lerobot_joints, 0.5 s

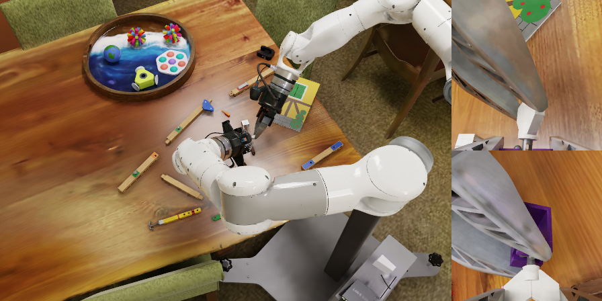R joints 4 -68 -39 -77 126 31 27, 411 111 88, -13 74 -66, 55 -50 -67, 27. L joints -6 -34 46 -80 -31 -45 -30, 421 139 81, 3 -80 -60, -82 33 -48, 24. Camera -33 693 1204, 36 -36 -86, -71 -70 0
{"right_j1.pos": 4.2, "right_j2.pos": -67.9, "right_j3.pos": -39.3, "right_j4.pos": -77.3, "right_j5.pos": 125.8, "right_j6.pos": 30.6, "right_j7.pos": 26.5, "right_grip.pos": 33, "left_j1.pos": -5.8, "left_j2.pos": -34.3, "left_j3.pos": 45.6, "left_j4.pos": -80.0, "left_j5.pos": -30.6, "left_j6.pos": -45.2, "left_j7.pos": -29.9, "left_grip.pos": 29}

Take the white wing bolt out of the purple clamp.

{"right_j1.pos": -4.6, "right_j2.pos": -71.2, "right_j3.pos": -38.8, "right_j4.pos": -60.8, "right_j5.pos": 128.6, "right_j6.pos": 41.0, "right_j7.pos": 42.7, "right_grip.pos": 0, "left_j1.pos": -5.8, "left_j2.pos": -34.2, "left_j3.pos": 45.6, "left_j4.pos": -80.1, "left_j5.pos": -30.5, "left_j6.pos": -45.0, "left_j7.pos": -29.9, "left_grip.pos": 0}
